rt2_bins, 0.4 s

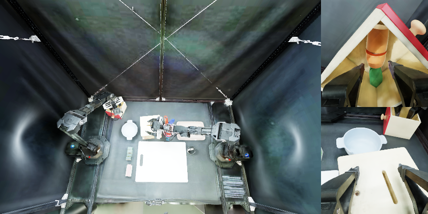R 152 88 129, 20 89 -41, 98 -14 17, 62. L 328 354 53, 0 0 -100, -51 86 0, 39. Camera -167 5 1145, 42 -1 -91, 2 -100 2

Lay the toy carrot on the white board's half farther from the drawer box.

0 128 128 128 128 128 128 1 127 128 120 128 128 128 98
